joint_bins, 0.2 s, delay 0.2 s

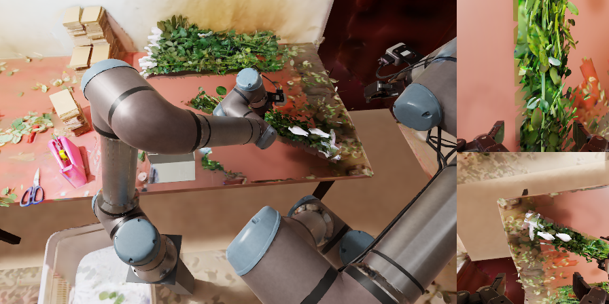R joints 45 -127 110 -93 -71 -40, 367 -360 434, 48 -1 -88, 1 100 0, 87. L joints 44 -68 108 -154 -90 71, 556 -79 123, 28 -31 -91, 84 -37 39, 88. Camera -180 42 960, 55 3 -83, 5 -100 0

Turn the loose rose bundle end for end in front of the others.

128 128 128 128 128 128 255 131 134 121 135 125 129 255
